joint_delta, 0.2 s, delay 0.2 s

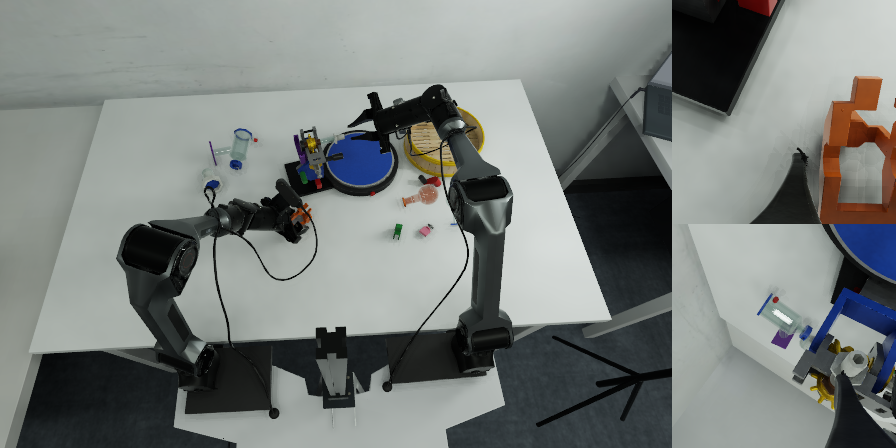R joints 4 131 -116 56 68 52, 509 -80 166, 20 79 -58, -83 -18 -53, 25. L joints -21 104 -48 -76 20 104, 339 82 27, 34 -49 -80, -83 -56 0, 56. Camera -144 -4 924, 46 -1 -89, -6 -100 -1

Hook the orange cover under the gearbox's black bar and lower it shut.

R500500500500500500501 L503501497493506509501
